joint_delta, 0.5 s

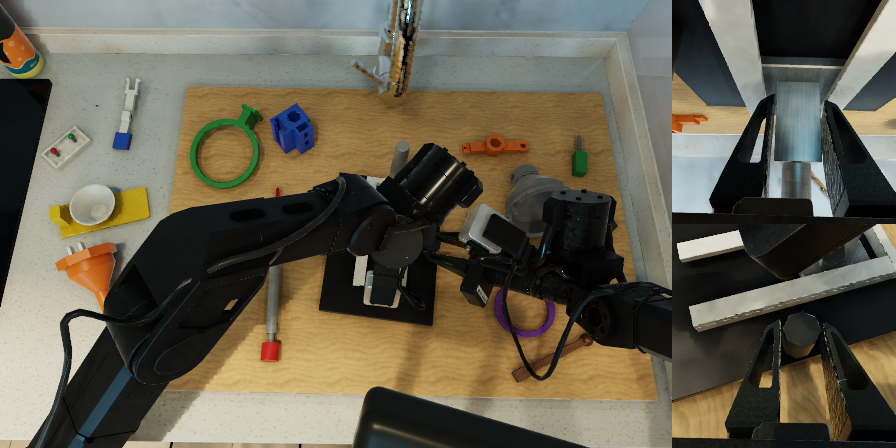R joints 26 123 -84 -12 36 -45, 439 -9 46, 19 84 -51, 98 -20 3, 22. L joints -41 128 -113 29 37 146, 475 67 53, 51 7 -85, -15 99 0, 24. Camera 194 62 706, 34 10 -93, 27 -96 0

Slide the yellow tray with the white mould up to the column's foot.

R503500501507510500486 L507511473516505498485
